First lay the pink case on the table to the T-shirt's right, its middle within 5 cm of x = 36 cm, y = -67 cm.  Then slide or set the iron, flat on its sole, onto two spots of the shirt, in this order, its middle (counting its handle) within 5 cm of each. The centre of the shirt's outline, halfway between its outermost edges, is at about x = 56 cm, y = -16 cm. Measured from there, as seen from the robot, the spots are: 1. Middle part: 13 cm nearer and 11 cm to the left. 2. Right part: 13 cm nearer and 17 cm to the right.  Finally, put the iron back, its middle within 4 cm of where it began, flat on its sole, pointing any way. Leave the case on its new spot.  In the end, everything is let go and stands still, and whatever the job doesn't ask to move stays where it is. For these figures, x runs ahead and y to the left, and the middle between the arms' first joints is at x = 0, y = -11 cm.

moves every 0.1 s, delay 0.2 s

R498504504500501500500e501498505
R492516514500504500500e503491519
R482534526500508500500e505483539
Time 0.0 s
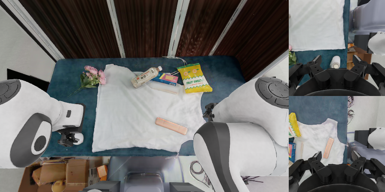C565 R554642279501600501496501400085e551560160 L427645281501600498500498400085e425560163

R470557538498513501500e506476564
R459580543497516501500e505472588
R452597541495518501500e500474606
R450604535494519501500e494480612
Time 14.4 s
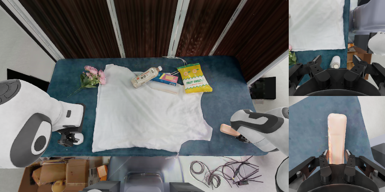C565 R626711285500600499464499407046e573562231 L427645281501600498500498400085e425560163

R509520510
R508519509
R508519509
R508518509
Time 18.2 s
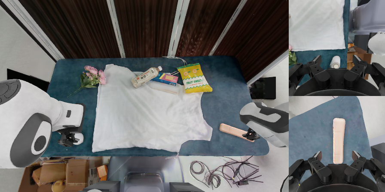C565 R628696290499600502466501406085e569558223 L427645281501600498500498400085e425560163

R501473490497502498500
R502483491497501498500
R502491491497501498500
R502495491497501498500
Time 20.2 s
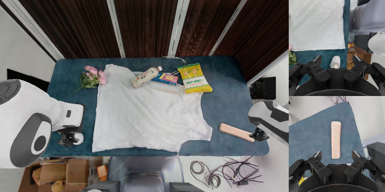C565 R628686287500600500464500407085e566555215 L427645281501600499500499400085e425559164

L445538523500514499500e503482546
L437546521499516500500e501481554
L431550518499517501500e498482558
L428552513498518502500e494484559
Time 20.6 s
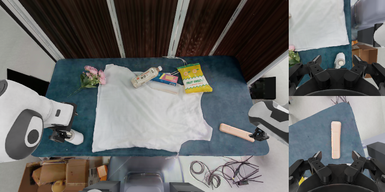C565 R628686287500600500464500407085e566555215 L416650286503600501489502401085e427557169

L428551507498517502500e491487558
L431549502498517502500e488490555
L436545498498516502500e487493550
L444539496498514503500e486495544
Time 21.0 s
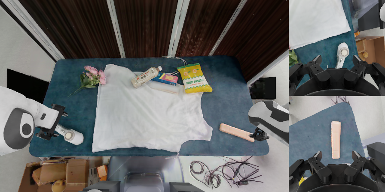C565 R628686287500600500464500407085e566555215 L393665289503600501472502404085e426553184

L454532495498512503500e487497536
L467522498499509502500e490499527
L480514501499506502500e493499519
L488507503499504502500
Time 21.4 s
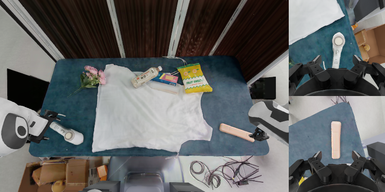C565 R628686287500600500464500407085e566555215 L380674287502600501462501407085e424551193

L492504503499503502500
L493503503499503501500
L494504503499503501500
L494504503499503501500
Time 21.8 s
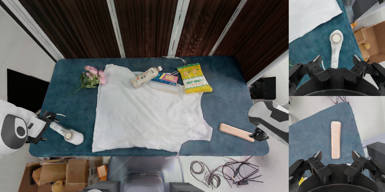C565 R628686287500600500464500407085e566555215 L378676286501600501460501408085e423551196

L494504502
L495504502
L497503501
L498502501
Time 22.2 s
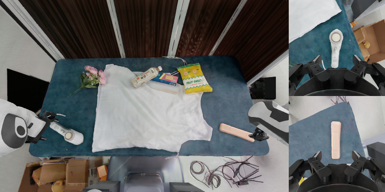C565 R628686287500600500464500407085e566555215 L377676287500600500458500409085e422551197

hold
hold
L501498500
L502498499
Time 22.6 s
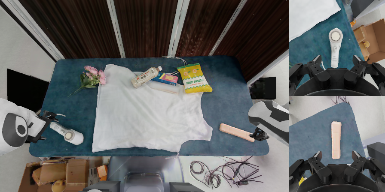C565 R629686288500600500464500407085e566555215 L376677287500600499458499409085e422551198

L502499499
L502499499
L502499499
L502499499
L502499499
L503506500
L504514501
L506526502500502500500
L507538502500503500500
L506546502499504500500
L505550501499503499500
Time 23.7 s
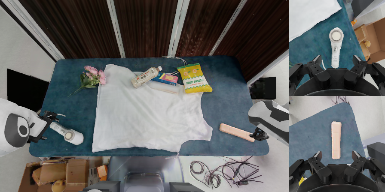C565 R629686288500600500464500407085e566555215 L376679288499600500457500410085e421551200

L503550501
L502545501
L502537501500500498500
L503531501
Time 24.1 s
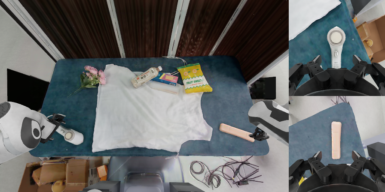C565 R629686288500600500464500407085e566555215 L377693288498600500453499412085e418552210

L503525501
L503521501
L503517500
L503516500
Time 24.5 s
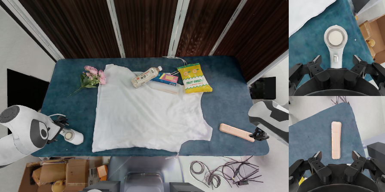C565 R629686288500600500464500407085e566555215 L377700288498600500452499412085e416554218

L503515500
L503516501
L504514501
L504513501
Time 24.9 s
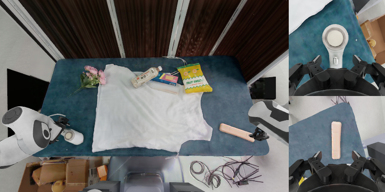C565 R629686288500600500464500407085e566555215 L377702288499600500452499412085e415555221

L504512501
L504510501
L504508501
L504507502
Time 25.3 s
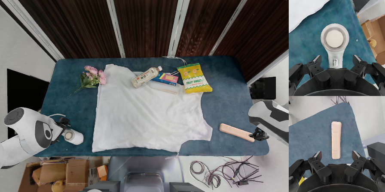C565 R629686288500600500464500407085e566555215 L377704288499600500452499412085e415555223

L504507502
L503506502
L502505501
L502503501
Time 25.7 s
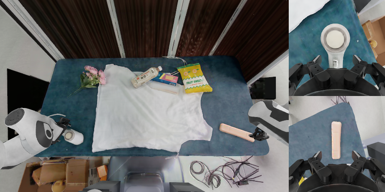C565 R629686288500600500464500407085e566555215 L378706288500600500453500412085e415556224

hold
hold
L499499502
L498498501
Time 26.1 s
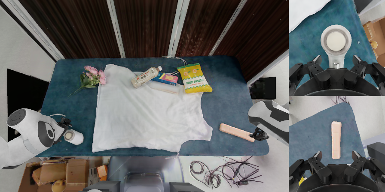C565 R629686288500600500464500407085e566555215 L378707288500600500453500412085e414556225

L498499501
hold
hold
hold
hold
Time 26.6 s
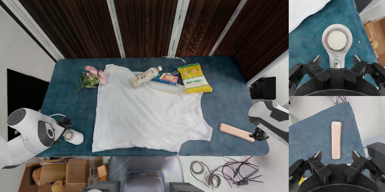C565 R629686288500600500464500407085e566555215 L378706289500600500453500412085e414556225

L500500499499500500460
L500500499499500500460
L500500499499500500460
L500500499499500500460
L500500499499500500460
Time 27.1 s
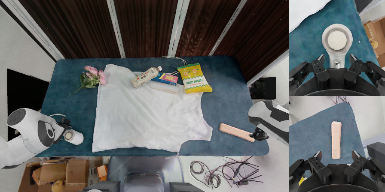C565 R629686288500600500464500407085e566555215 L378706289500600500453500412053e414556225

L500500499499500500460
L500500499499500500460
L500500499499500500460
hold
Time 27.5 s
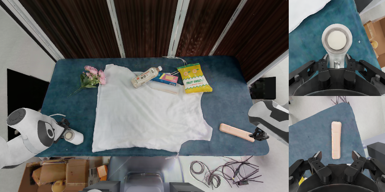C565 R629686288500600500464500407085e566555215 L378706289500600500453500412045e414556225

hold
hold
hold
L500494499
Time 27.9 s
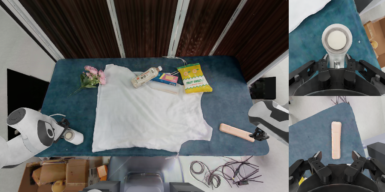C565 R629686288500600500464500407085e566555215 L378706289500600500453500412045e414556225

L500487499
L500474499
L499460499
L499461501
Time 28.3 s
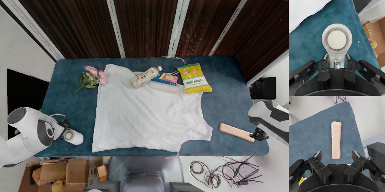C565 R629686288500600500464500407085e566555215 L378706288500600498452498412044e414556225

L499464502504499500490
L500473502505499500490
L500481500504499501490
L501486499504499501490
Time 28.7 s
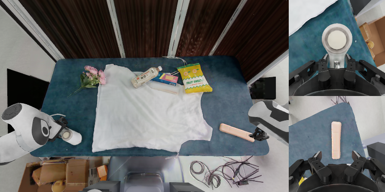C565 R629686288500600500464500407085e566555215 L378700288500600496452497412044e415554220

L502488499503499500490
L502488499503499500490
L503489499503499500490
L503492499
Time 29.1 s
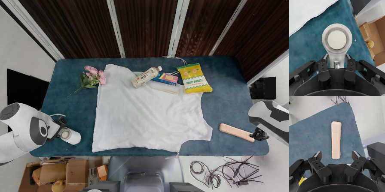C565 R629686288500600500464500407085e566555215 L377699288500600497453498412044e416554218

L503495500
L503499500
L502502501
L501503502
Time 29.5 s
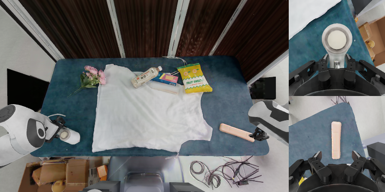C565 R629686288500600500464500407085e566555215 L378696288500600500453500412044e417553214

L500503503
L499503503
L498503502
L498503502
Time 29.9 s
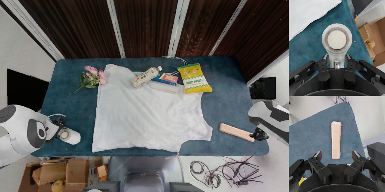C565 R629686288500600500464500407085e566555215 L378696288500600500453500412044e417553214

L497503502
L498503502
L498503502
L498502503
L498501503
L507500505
L516500506
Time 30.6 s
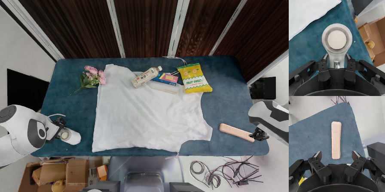C565 R629686288500600500464500407085e566555215 L378696287500600499453500412044e417553214

L531500508
L543499509
L551500508
L554499506
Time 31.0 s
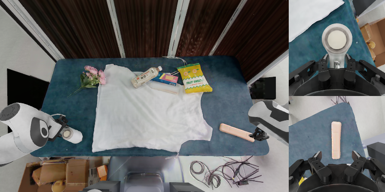C565 R629686288500600500464500407085e566555215 L382696290500600499454499411044e418553215

L554499503
L552498502
L551496501
L551495501
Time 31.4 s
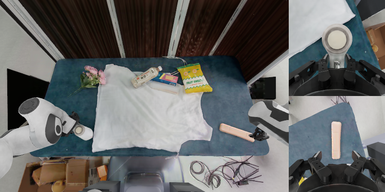C565 R629686288500600500464500407085e566555215 L397697294500600498453498412044e420553216

L551495501
L551494501
L551494501
L550494502
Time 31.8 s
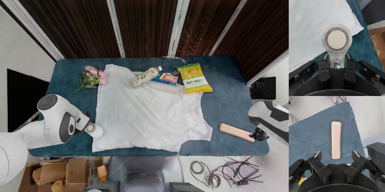C565 R629686288500600500464500407085e566555215 L411698297500600498453498412044e423553217

L550494503
L549494505
L549495507
L550495508
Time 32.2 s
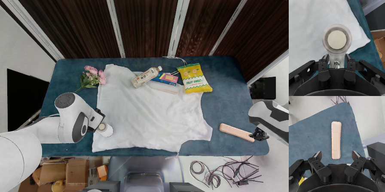C565 R629686288500600500464500407085e566555215 L428698298499600498453498412044e426553217

L550497509
L550499509
L550500509
L550501509
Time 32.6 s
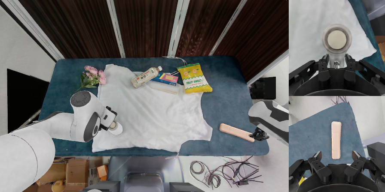C565 R629686288500600500464500407085e566555215 L442696301499600500453500412044e429553218

L550501509
L550501509
L549501510
L548502510
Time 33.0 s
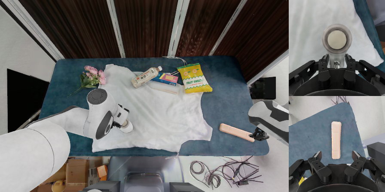C565 R629686288500600500464500407085e566555215 L456696303500600500453500412044e432554221

L545505510
L539507509
L531508507
L522511506
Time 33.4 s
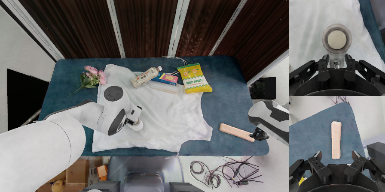C565 R629686288500600500464500407085e566555215 L472698306501600500454501411044e435557227

L514512504
L509512504
L506510503
L504508503
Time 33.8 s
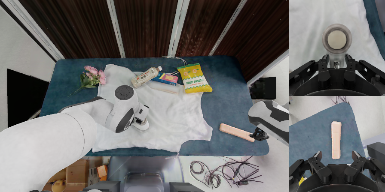C565 R629686288500600500464500407085e566555215 L477701307500600499454499411044e438559232

L503507503
L502507503
L502506503
L501506503
